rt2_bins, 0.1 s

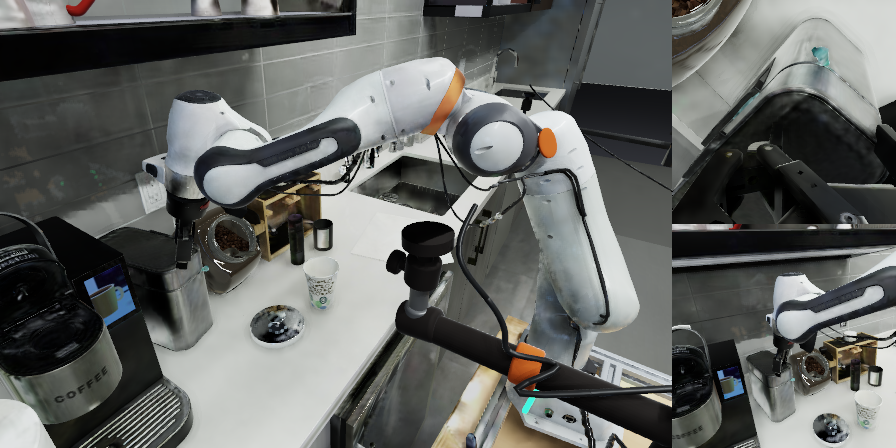R 670 382 388, 28 11 -95, -80 58 -17, 68. Camera -2 724 851, 53 -69 -50, -79 -61 0

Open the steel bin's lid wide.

0 129 128 129 130 128 128 56
